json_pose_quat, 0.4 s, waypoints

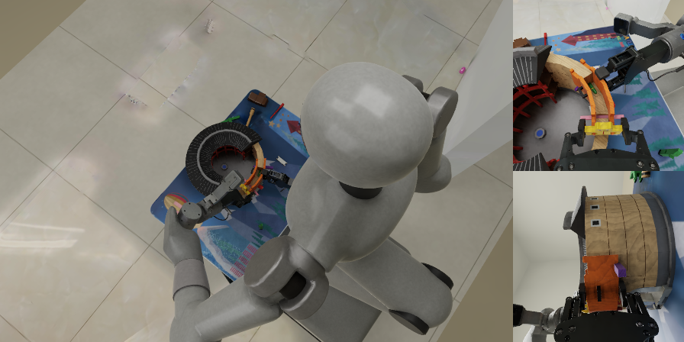R 245 -50 100, 95 32 1, 1 0 -100, 45. L 268 37 119, -15 -77 -62, -98 18 2, 50. Camera 14 285 1431, 19 -23 -95, -78 -63 0
{"right": {"position": [0.245, -0.050, 0.100], "rotation": [0.577, -0.573, 0.409, -0.414], "gripper": 0.045}, "left": {"position": [0.268, 0.037, 0.119], "rotation": [0.342, 0.580, -0.687, 0.275], "gripper": 0.050}}

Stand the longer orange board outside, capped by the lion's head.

{"right": {"gripper": 0.000}, "left": {"position": [0.269, 0.030, 0.119], "rotation": [0.344, 0.579, -0.686, 0.275], "gripper": 0.008}}
